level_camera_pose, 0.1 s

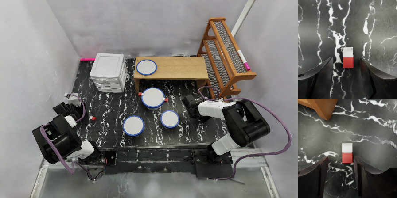R 330 819 373, 72 59 36, 42 4 -91, 45. L -437 820 387, -11 66 74, 99 2 13, 46. Camera 846, -2 86 51, 100 2 0
R583705343572559536542504409045 L391705347489566574599502513046

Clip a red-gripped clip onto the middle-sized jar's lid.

R584706341573559534542501409046 L391706346490567574599500514000
